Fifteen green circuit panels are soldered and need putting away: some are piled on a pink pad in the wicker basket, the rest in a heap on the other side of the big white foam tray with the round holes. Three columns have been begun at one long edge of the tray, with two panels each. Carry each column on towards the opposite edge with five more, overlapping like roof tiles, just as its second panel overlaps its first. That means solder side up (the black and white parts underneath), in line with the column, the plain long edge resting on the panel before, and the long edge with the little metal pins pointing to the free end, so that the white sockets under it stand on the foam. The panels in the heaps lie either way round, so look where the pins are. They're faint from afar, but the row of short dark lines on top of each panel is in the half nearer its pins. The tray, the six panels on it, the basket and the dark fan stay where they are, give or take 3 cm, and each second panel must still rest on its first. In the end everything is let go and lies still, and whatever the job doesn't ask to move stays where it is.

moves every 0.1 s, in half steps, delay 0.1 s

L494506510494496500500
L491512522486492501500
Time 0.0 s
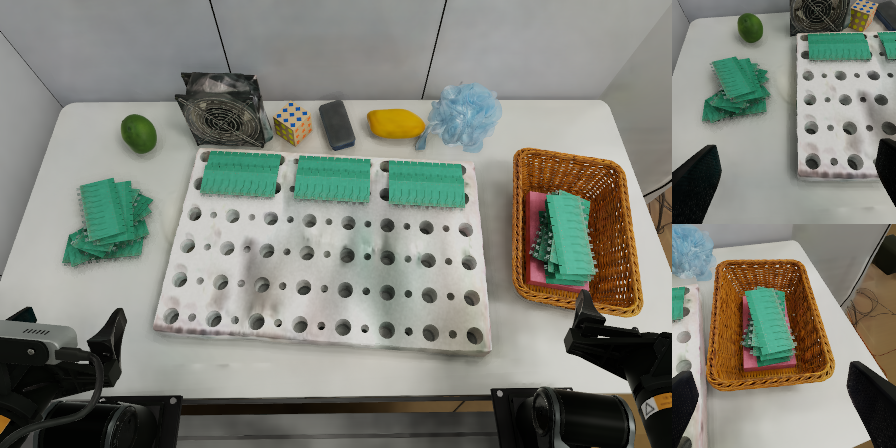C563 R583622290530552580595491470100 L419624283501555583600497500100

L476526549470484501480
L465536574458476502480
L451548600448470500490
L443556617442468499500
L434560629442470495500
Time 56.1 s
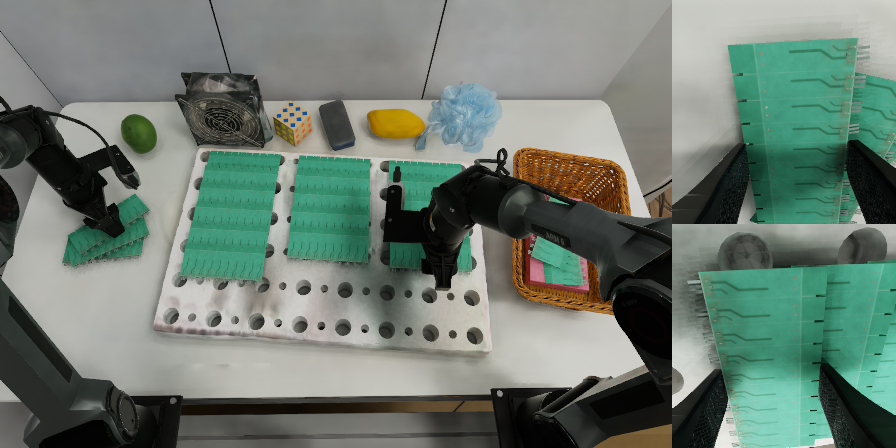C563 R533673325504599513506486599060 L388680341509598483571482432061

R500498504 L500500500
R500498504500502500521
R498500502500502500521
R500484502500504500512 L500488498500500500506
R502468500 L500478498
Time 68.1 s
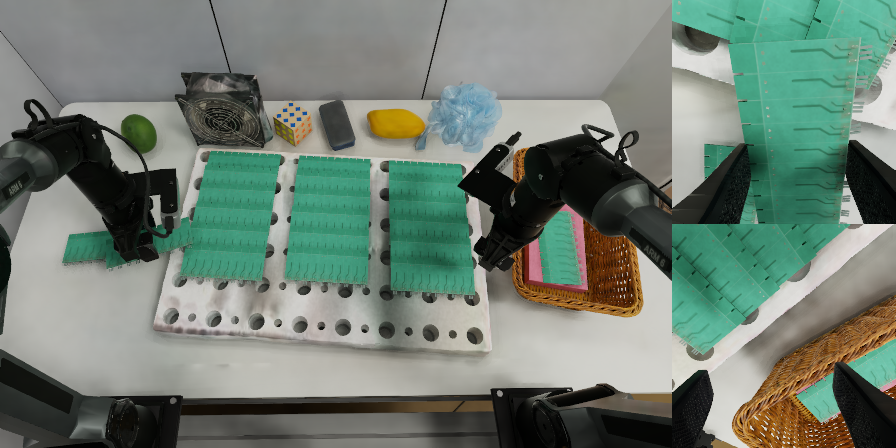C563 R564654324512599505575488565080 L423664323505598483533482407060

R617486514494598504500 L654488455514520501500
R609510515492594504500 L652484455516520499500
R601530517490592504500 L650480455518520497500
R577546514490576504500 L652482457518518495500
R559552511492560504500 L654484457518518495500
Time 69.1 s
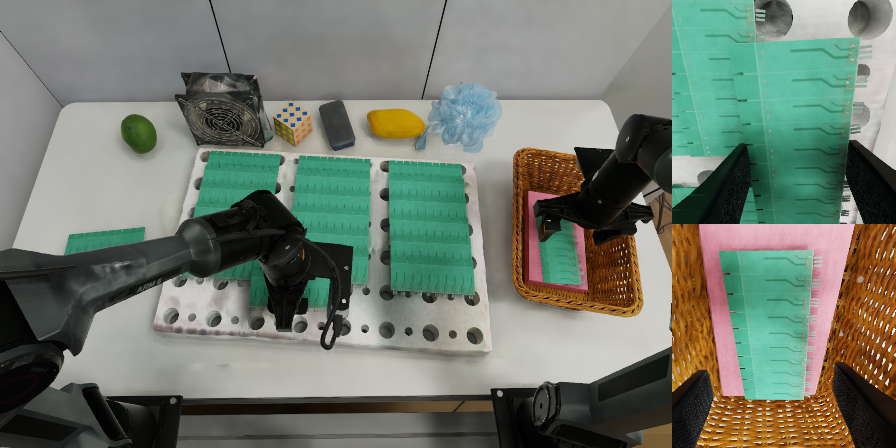C563 R592664329507599489599492490080 L480664304501600501501501400060

L558510493512506495500
L534502500508502496500
L522496505506500496500
L514494507
L512494507
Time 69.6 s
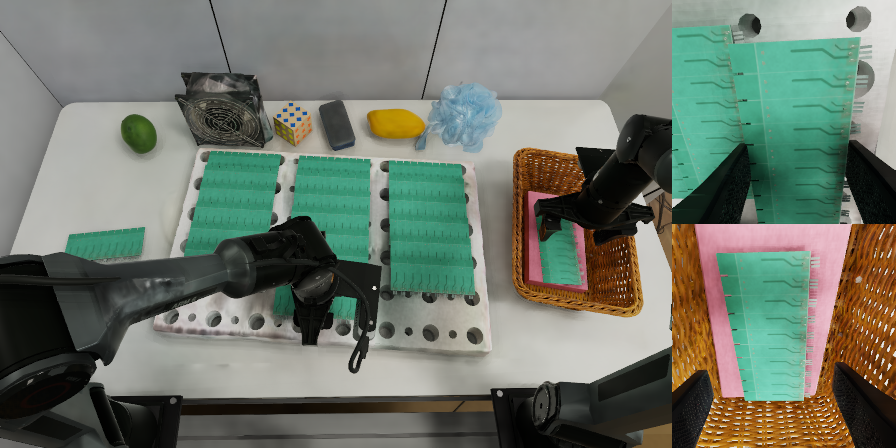C563 R593664329506599489599492489080 L488667302501600506497506400060

L510494508
L510494508
L508494506
L506496504
hold
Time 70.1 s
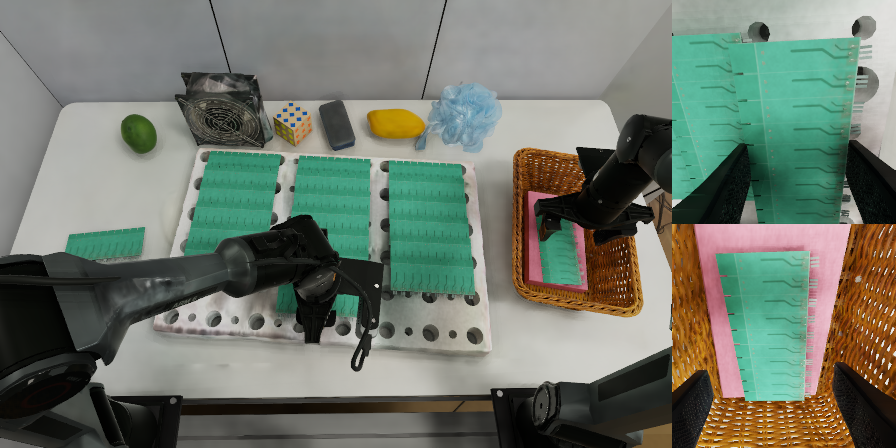C563 R593664329506599489599492488080 L489666303503600507498507400060

hold
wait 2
R498524502494500502500 L500504508
R500548504486500505500 L503508518
R500558504488500505500 L503514526
R502552506492500502500 L503516530
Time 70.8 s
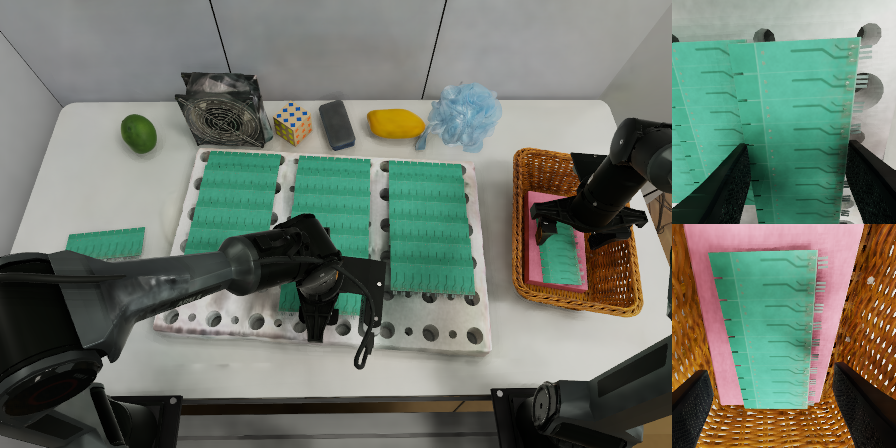C563 R593669329505599483599493489080 L490667304503600508498508400060

R502534506 L501516526
R502522504 L499516518
R502512502 L496512510
R500510500 L496510506
R500508500 L496508504
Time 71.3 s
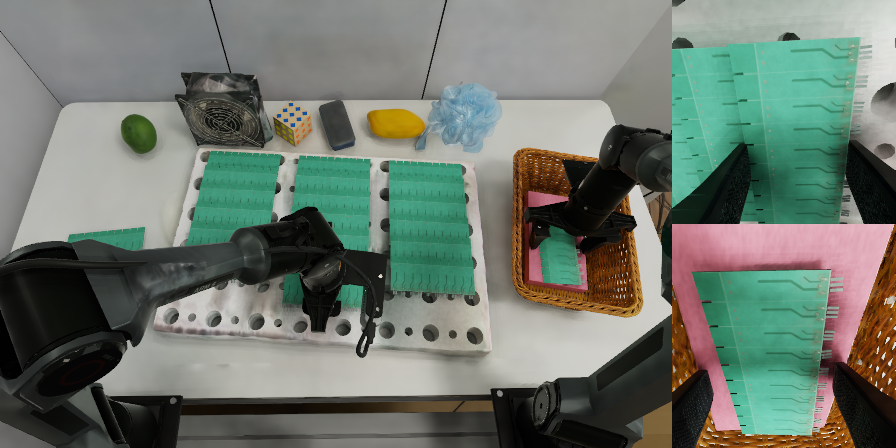C563 R593674330504598482599494489080 L491670308503600508498508400060

R500508500 L494506502
R500508500500500500492 L492506502
R500510500500500500492 L492506500
R500508500500500500491 L492506500
R504508498500498498495 L492506500
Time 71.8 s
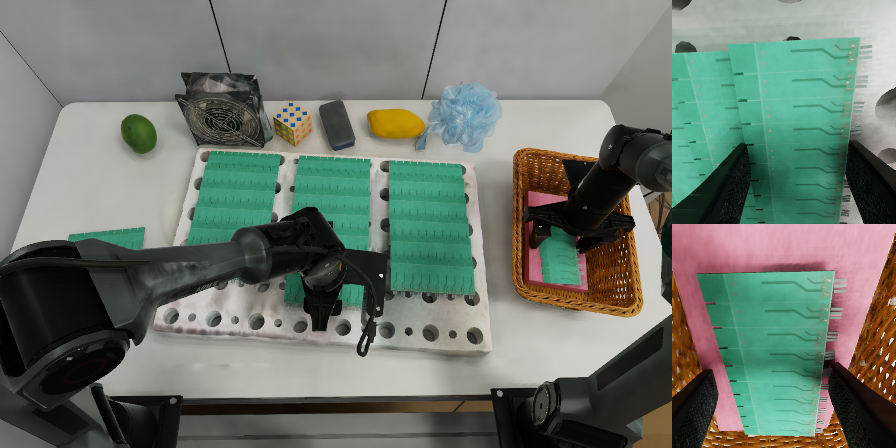C563 R592674330503598482599495488072 L491670308504600508498508400060

R504508498500498498484 L492506500
R504508498500498498486 L494504498
R506506498498498498492 L496502498
R506506496
R506506496 L500500500500500500521
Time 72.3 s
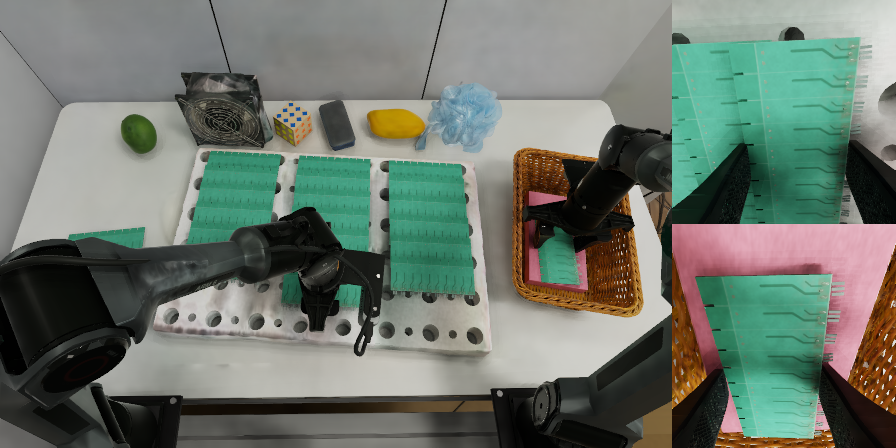C563 R592674330503598483599495488060 L490671308503600508497508400060

R506506496 L502500500500500498521
R504494496498498498506 L498484500500500500512
R504482494 L494470500
R500450492504504496500 L458452506496498500500
R495418488510510496500 L427434516494496500500
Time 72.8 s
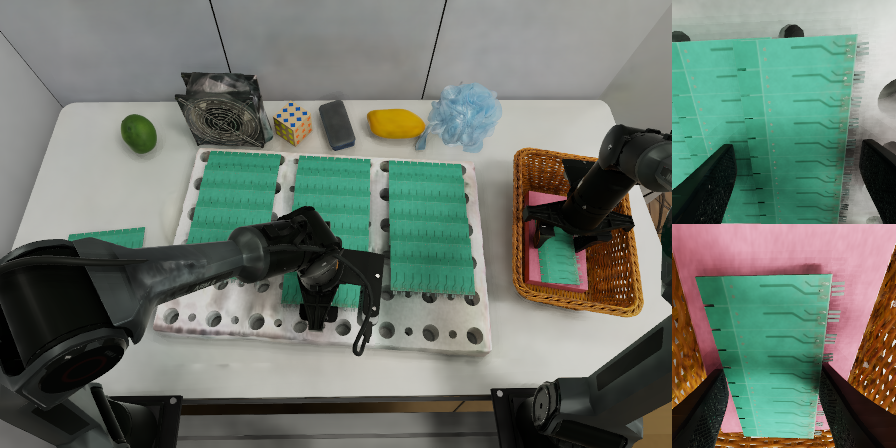C563 R592673330503599483599495487059 L488669309503600508497508400079

R475384477518524495500 L385442527492494500500
R456368464524536497500 L359460531490494502500
R426388449520552501500 L343482529488494503500
R401416441514564505500 L339494530488494503500
R383452432506574508500 L341504526490494500500
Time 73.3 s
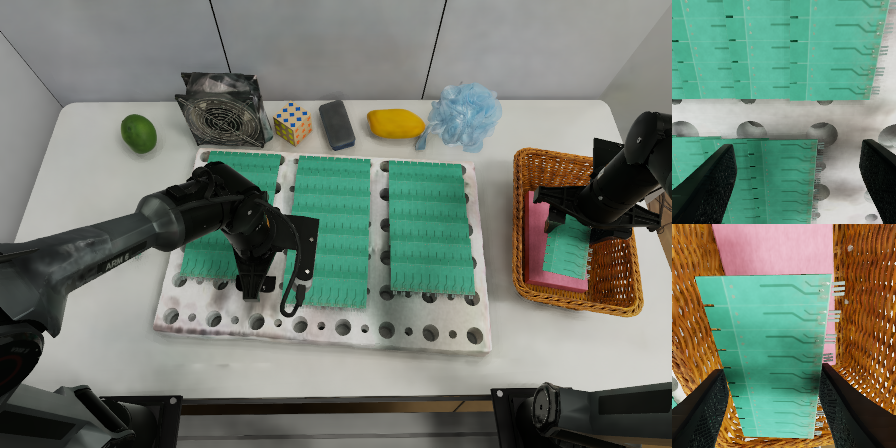C563 R587654326505600497593494464059 L463662316501600503502503400079

R376474428500580510500 L343508523490492498500
R380488428496582510500 L345510523492494498500
R383494430495582512500 L345512525494494496500
R385500431495580512500 L345516525494494498500
R385504431493580514500 L345520527494494498500
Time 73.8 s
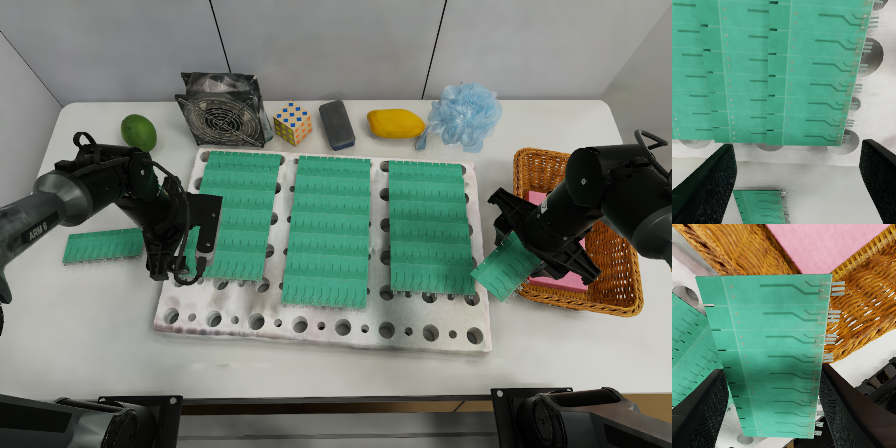C563 R563651313498600497561499421059 L428664323501600499509499400079

R383528435495582520500 L347524531496494496500
R381548444497582526500 L347524533498494496500
R402562459501572528500 L367522528498496496500
R425566472503560528500 L387520523
R453552484505542520500 L425514516498498496500
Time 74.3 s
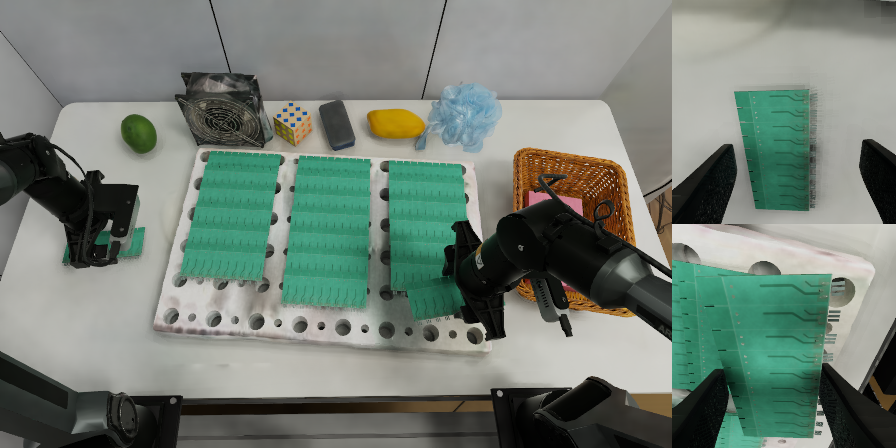C563 R541661300484599499511501401059 L396670329501600497514497401079

R472538491503528514500 L450510508
R484518495502514508500 L478504503
R490506494500504506500 L496502500
R494498494 L504500500
R496496492 L506498500
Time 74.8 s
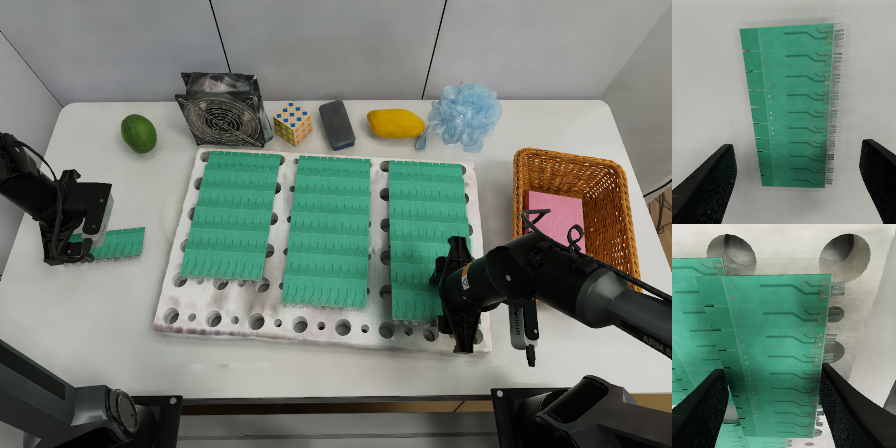C563 R537668299476597506494504400059 L387672331502600497514497401079

R498496492 L506498500
R498496492 L508498500
R498496492 L506498500
R500496494
R500496496
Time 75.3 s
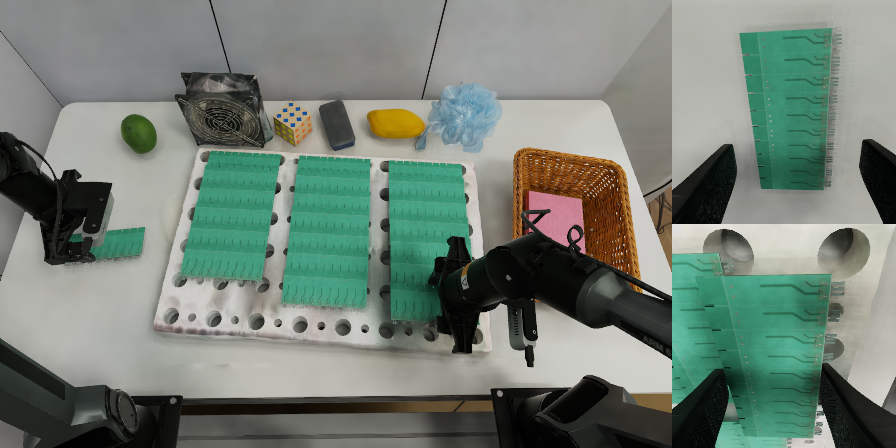C563 R536668299476597505494504400059 L387672331503600496515496401079

hold
hold
hold
hold
hold
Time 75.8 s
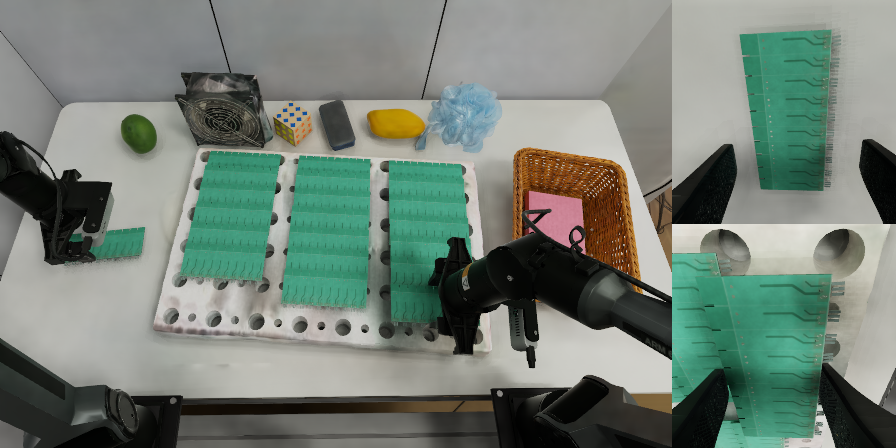C563 R536668299476597505495504400059 L387672331503600496515495401079

R503504512500502498500 L500524504498500504500
R505506522500504496500 L500548508496502510500
R505514528500504494500 L500558508498502510500
R506518534500506492500 L498556504500502510500
R505518530500504494500 L496540500500500506500
R505516528502504496500 L498528498
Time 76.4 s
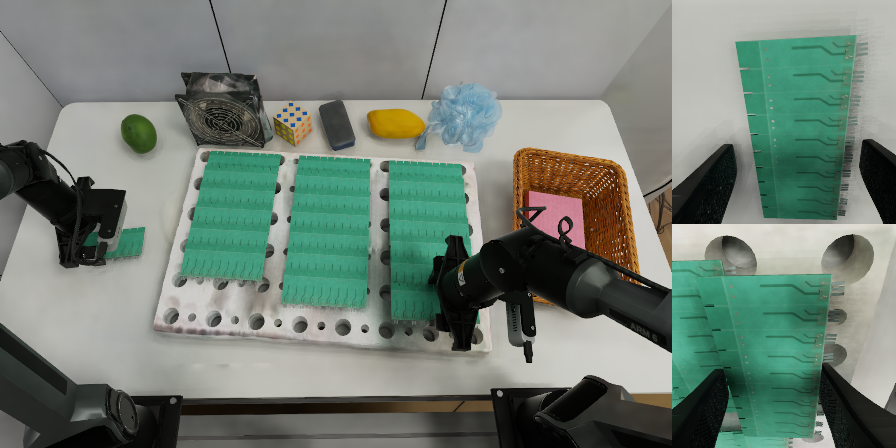C563 R537670300479598502494501400059 L388681332500600494515494401079

R503512522 L498516498
R501510518 L500508498
R501508516 L500508496
R501506512 L498508496
R503506512 L500508496500502504493
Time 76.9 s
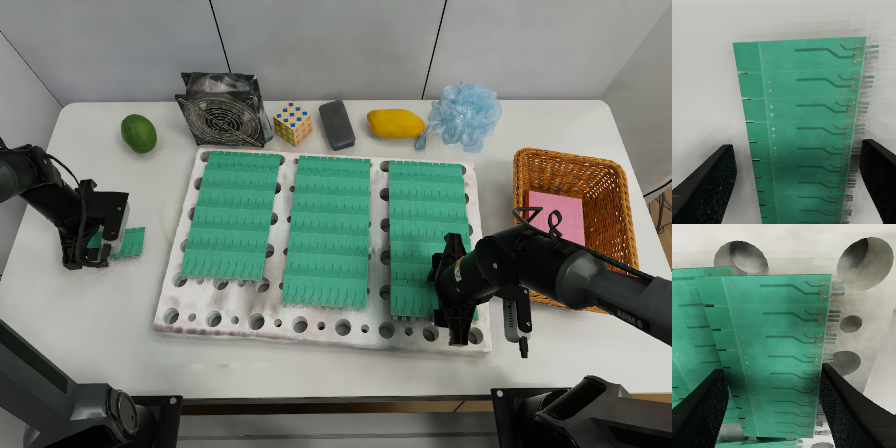C563 R537671302479598503493501400059 L388681332500600494515494401079

R502506510 L500508496500502504493
R502506510 L500508494498500502492
R502506510 L500506492498500500495
R502506508 L500506492498500500484
R502504506 L502506492496500500485
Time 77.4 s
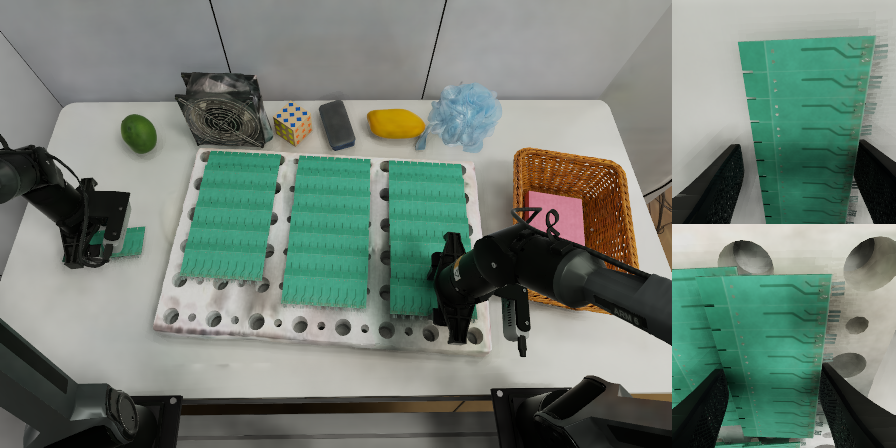C563 R537672303480598503493502400059 L388682333498600497515497401066

L502506490496500500492
L502504490
R500500500500502500521 L502504490
R500500500498502500521 L502504490
R502488498498500500513 L502494490496500498506
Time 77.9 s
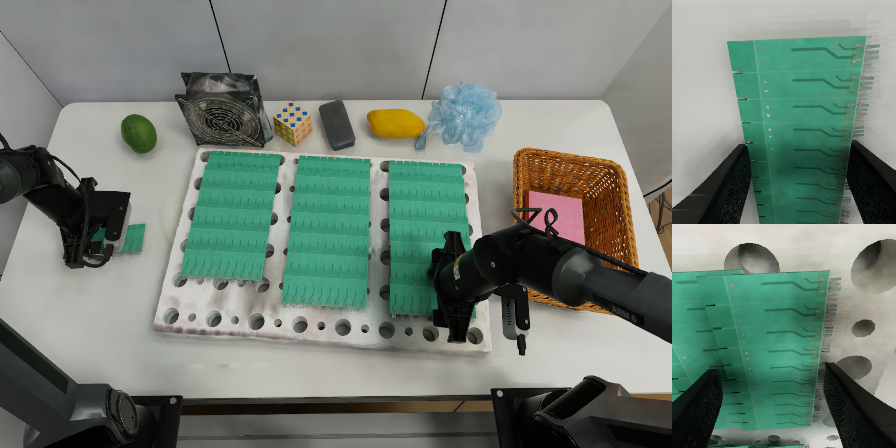C563 R537672303480598504493502400073 L387682333498600497515497401060

R502476498 L504484490
R516452503500508502500 L517460481
R534432504498516502500 L531436475496502494500
R569420513498534502500 L562414465500504494500
R595418518498546502500 L590402460504506496500
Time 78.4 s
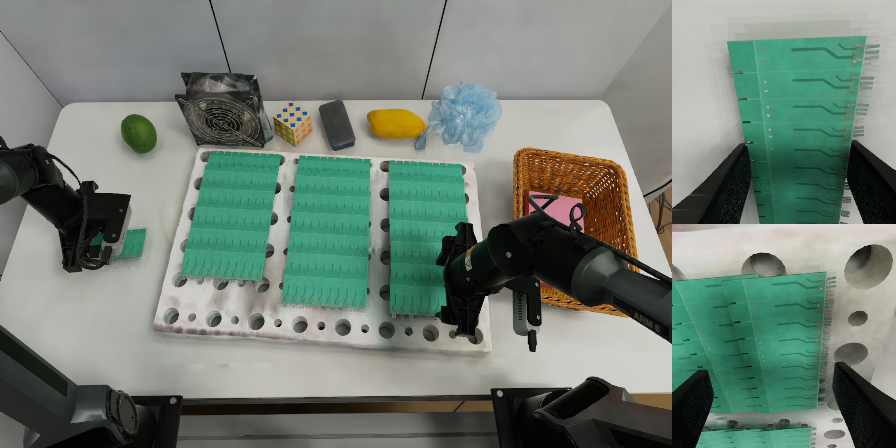C563 R541665305479598505486502401080 L390678329499600493514493401060

R609426521498554502500 L622420450508506498500
R611432521498556502500 L638438445510506500500
R593446516500548502500 L643458443514506499500
R575456512500538504500 L646468445516506501500
R550468508500524504500 L644478449522506499500
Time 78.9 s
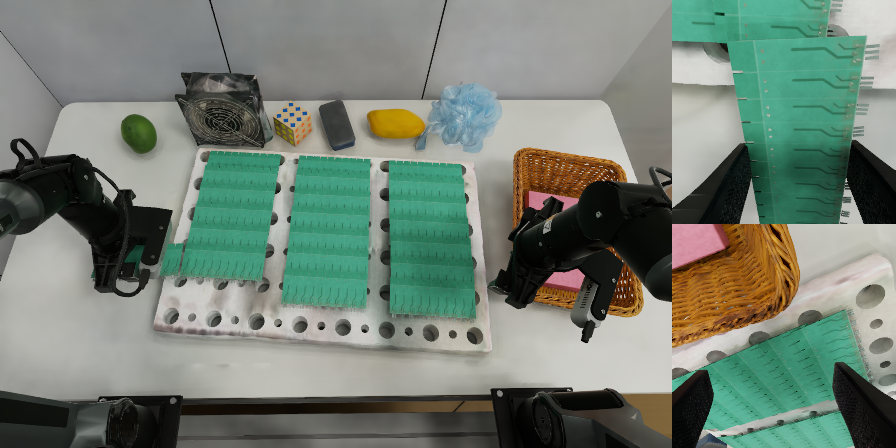C563 R562653309482598512449502414080 L416666316498600494506494400060

R534474504500516502500 L642484453524508499500
R512482499500508504500 L618494464526508497500
R502488498 L599502473526508497500
R496492498 L569504487522506495500
R494492498 L550502498518504495500
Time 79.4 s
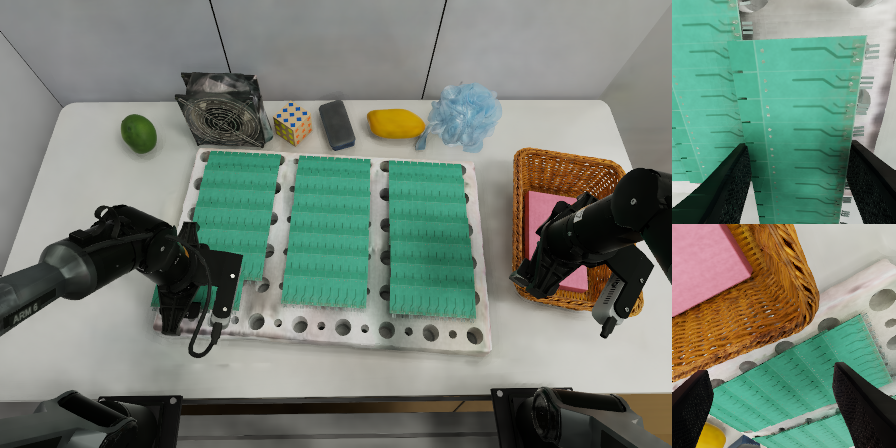C563 R568650310483597514441501420080 L442667304497600506498506400060

R494492498 L530496507514502495500
R494492498 L519490511512500495500
R494492498 L513488513508500496500
R496494498 L511486514508500496500
L511486514508500496500
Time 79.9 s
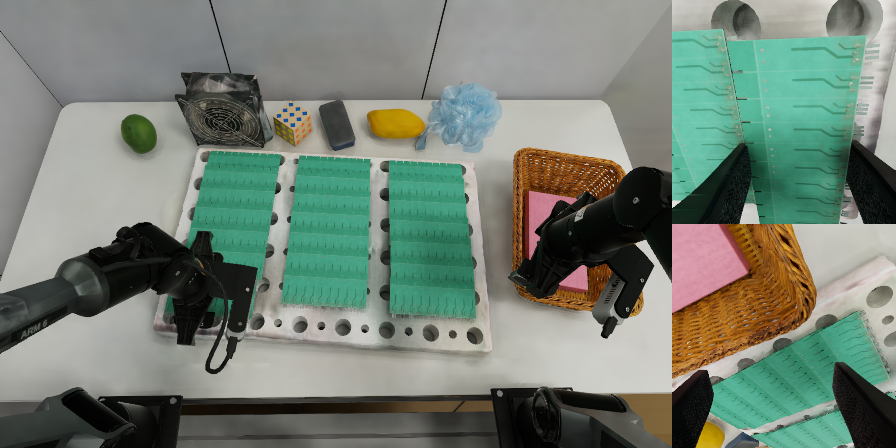C563 R568649310482597514441501419080 L444669303497600509498509400060

L511486514508500496500
L509488512506500496500
L506490510
L504492508
L502494506
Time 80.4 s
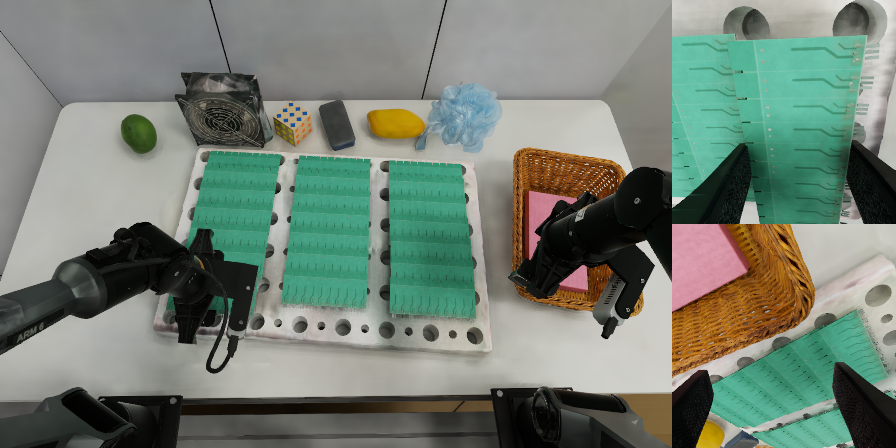C563 R567649310481597514441501419080 L445667304498599511498511401060

L502498504
hold
hold
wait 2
L498504510
L499506520502498500500
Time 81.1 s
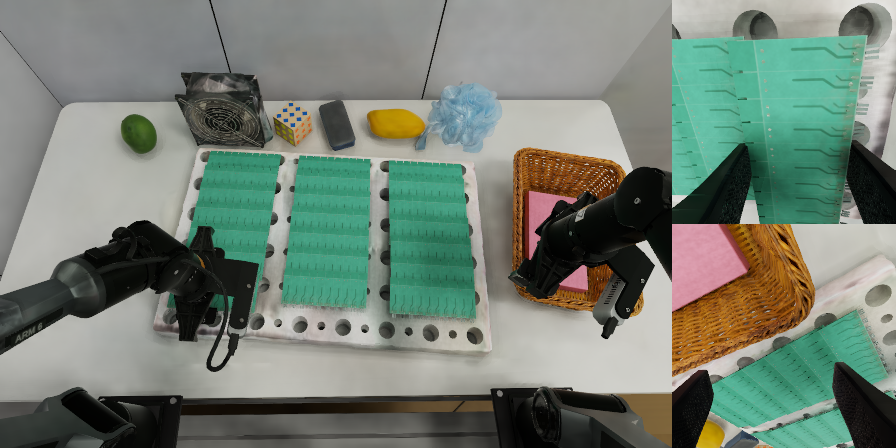C563 R567649310481597514441501419080 L445667305499599512497512401060

L501514526504498500500
L501520526
L499522520
L497520514502500502500
L496518506
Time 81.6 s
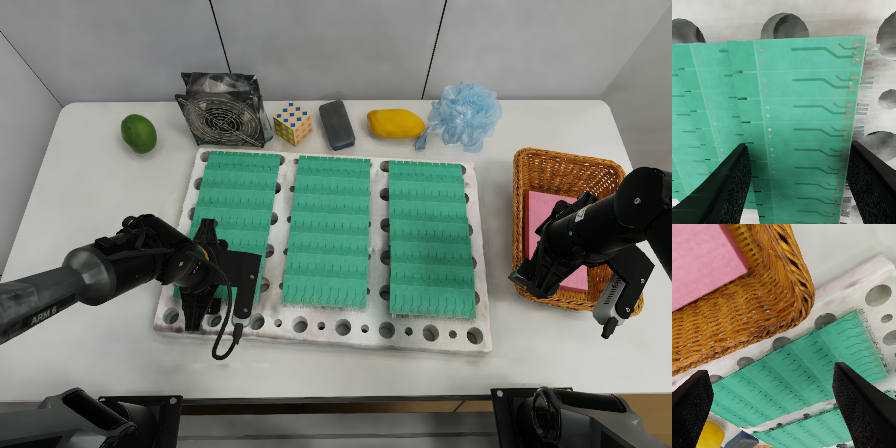C563 R567649310481597514441501419080 L446669309500599515498515401060

L496516500
L494516494
L494516492494498504500
L494514490494498504500
L494514490
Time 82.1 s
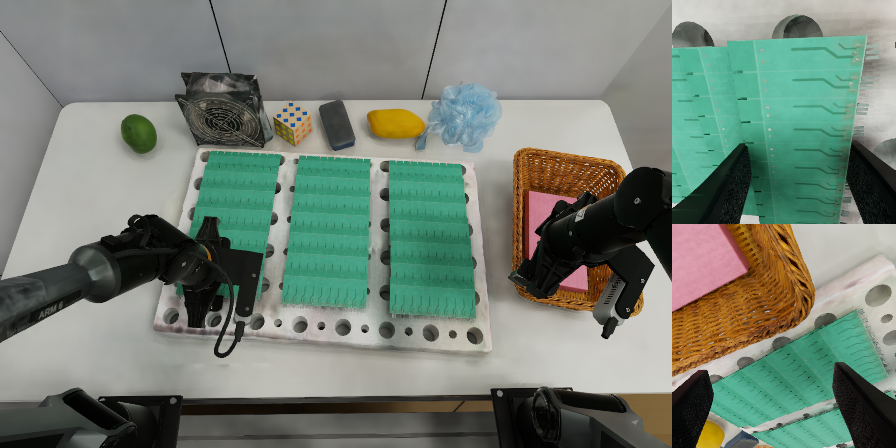C563 R567649310481597514441501419080 L446670311500599517497517401060

L494510492
L494510492
L494508492
L496508494
L498504496
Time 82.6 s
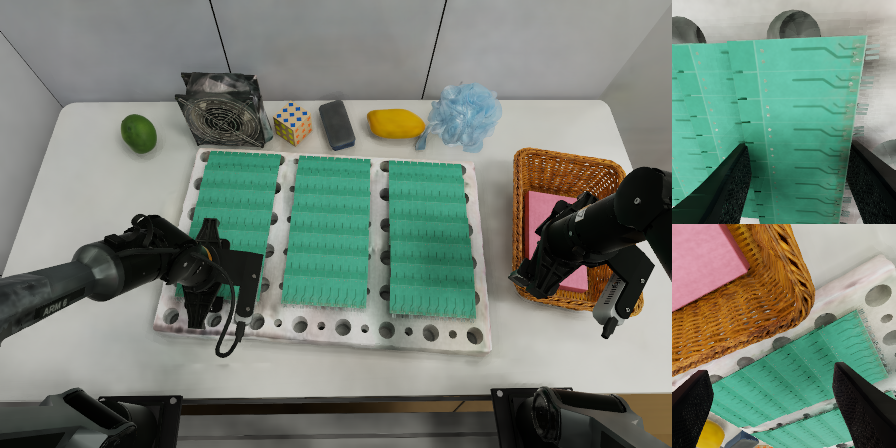C563 R567649310481597514441501419080 L446671310499599515498515401060

hold
L500500498500500500521
L500502498500500500521
L498486498500500500512
L496468498
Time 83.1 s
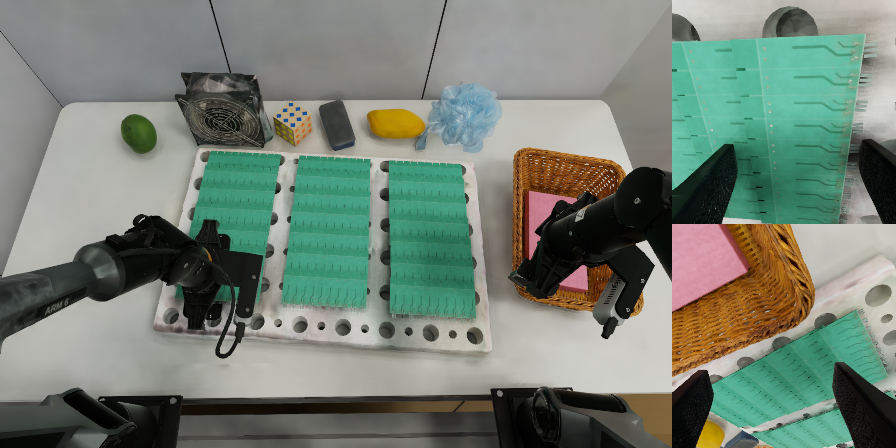C563 R567649310481597514441501419080 L446671310498599515498515401079

L470438497498486500500
L446412501500472498500
L406402502500452496500
L380402500500440498500
L382418498500442498500
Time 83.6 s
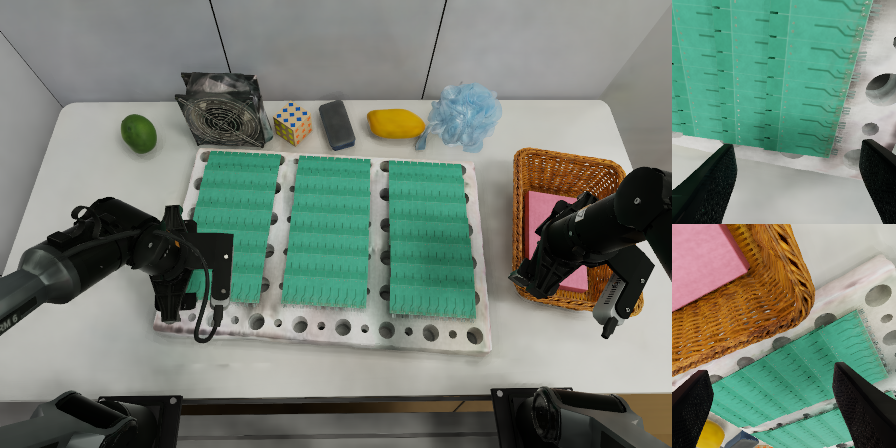C563 R567649310481597514441501419080 L431657310494599513521514403079

L396432497502450498500
L428452497502464498500
L454464500504476498500
L480476501504488498500
L494482502504496498500
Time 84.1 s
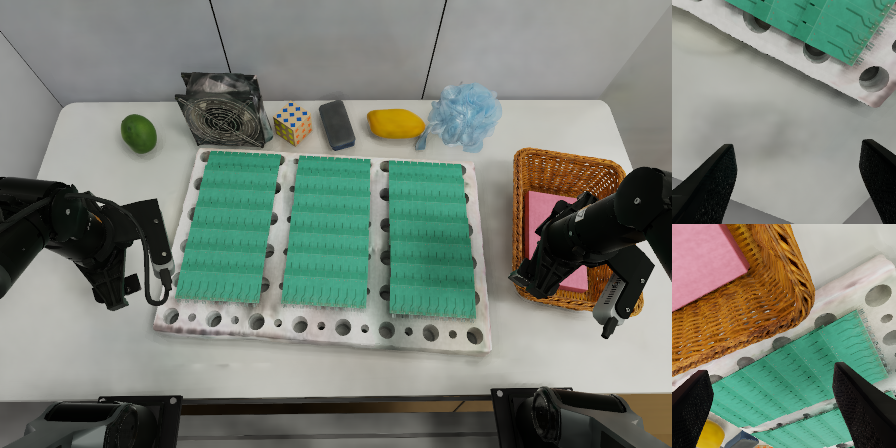C563 R567649310481597514441501419080 L415649309490599511546515412079

L502486502
L504486502
L504488504
L504488504
L504490504
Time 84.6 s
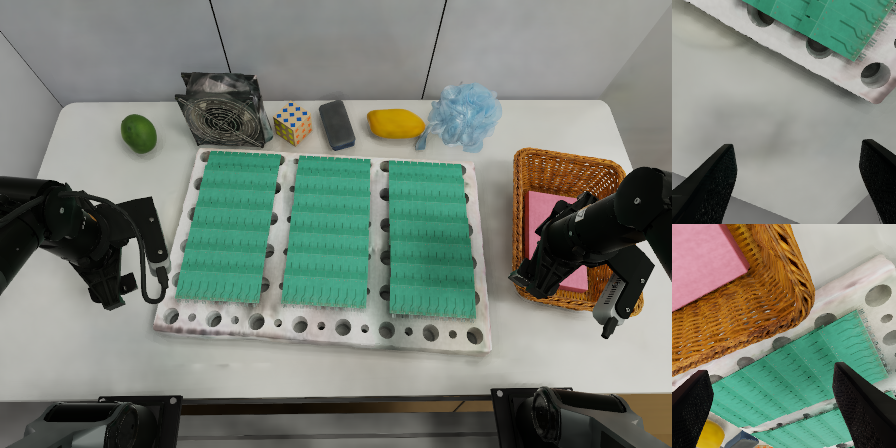C563 R567649310481597514441501419080 L415648309490599512546515412079

L502494502
hold
hold
hold
hold
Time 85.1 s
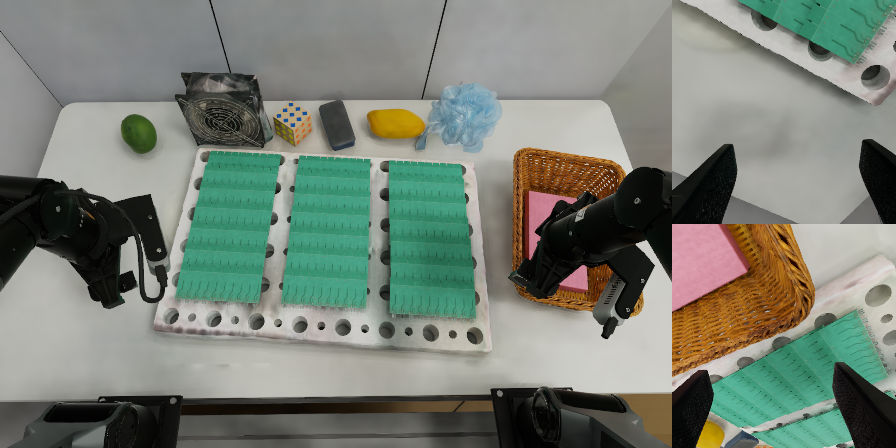C563 R567649310481597514441501419080 L415647310491599513546515413079

hold
hold
hold
hold
hold
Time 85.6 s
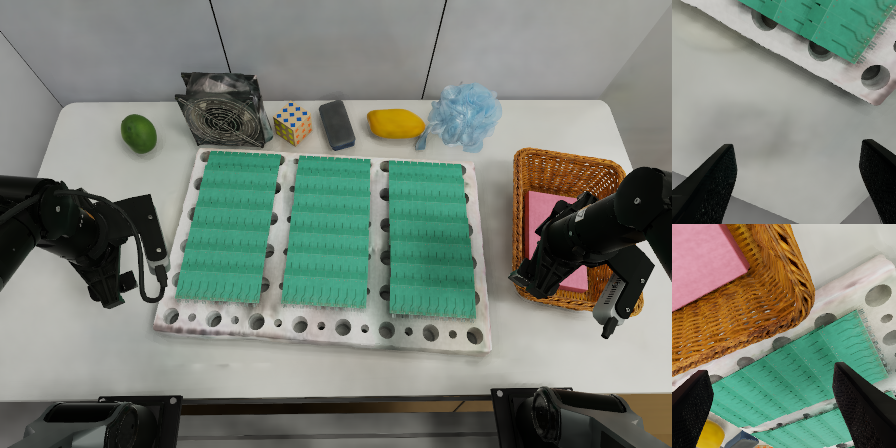C563 R567649310481597514441501419080 L415647310491599513546515413079

hold
hold
hold
hold
hold
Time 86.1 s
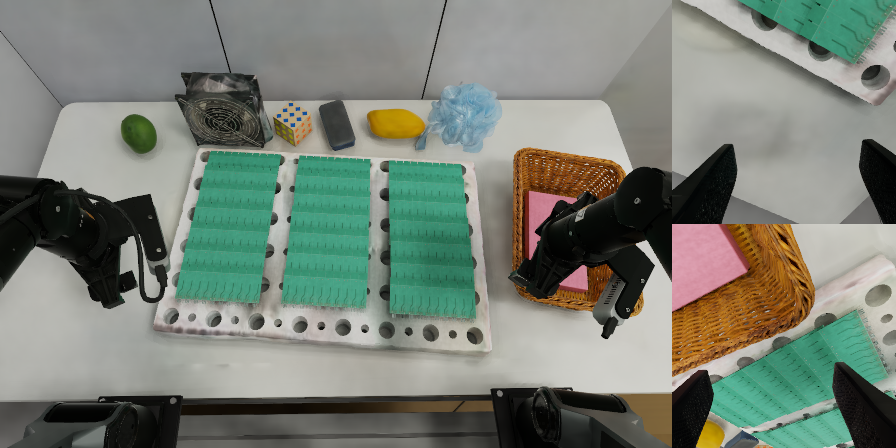C563 R567649310481597514441501419080 L415647310491599513546515413079

done
